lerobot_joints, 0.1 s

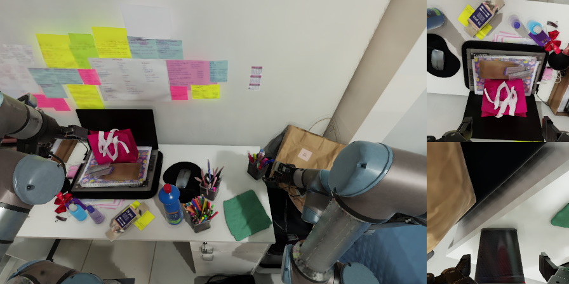R joints 68 -79 151 -189 -51 -51, 469 -253 76, 57 45 -69, -62 78 -1, 87. L joints 73 -126 111 -103 -81 -16, 377 453 434, 50 1 -87, -4 100 -1, 88. Camera -97 45 947, 66 -4 -75, -4 -100 2
{"right_j1.pos": 67.9, "right_j2.pos": -79.0, "right_j3.pos": 151.3, "right_j4.pos": -189.4, "right_j5.pos": -51.4, "right_j6.pos": -50.7, "right_grip.pos": 99, "left_j1.pos": 72.9, "left_j2.pos": -126.1, "left_j3.pos": 111.0, "left_j4.pos": -103.1, "left_j5.pos": -81.0, "left_j6.pos": -16.3, "left_grip.pos": 100}

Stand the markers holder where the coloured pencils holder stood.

{"right_j1.pos": 67.2, "right_j2.pos": -78.4, "right_j3.pos": 151.5, "right_j4.pos": -190.4, "right_j5.pos": -50.9, "right_j6.pos": -49.8, "right_grip.pos": 100, "left_j1.pos": 72.9, "left_j2.pos": -126.1, "left_j3.pos": 111.0, "left_j4.pos": -103.1, "left_j5.pos": -81.0, "left_j6.pos": -16.3, "left_grip.pos": 100}
